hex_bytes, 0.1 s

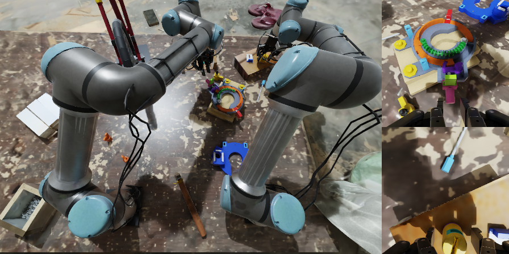R 440 706 696, 0 100 0, -100 0 -4, 56. L 92 654 553, 31 86 -40, -79 0 -61, 28. Camera 780, 2 93 36, 100 -2 0

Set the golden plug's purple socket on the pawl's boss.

8008008008008008005B2800800800800800800AB4
